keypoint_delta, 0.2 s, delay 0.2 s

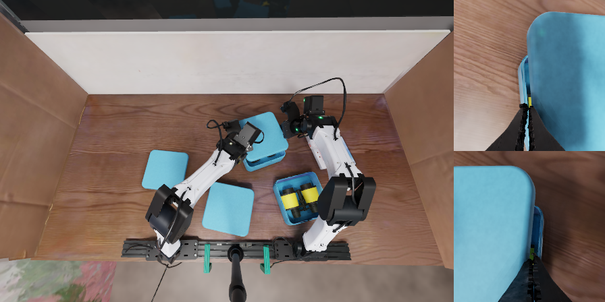R 228 752 415, -34 84 43, 88 14 45, 0. L 40 753 346, 6 82 56, 95 -22 22, 0. Camera 898, -1 93 38, 100 1 0

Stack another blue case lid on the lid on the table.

R413490462476489492474494493 L438489482531494496530497501
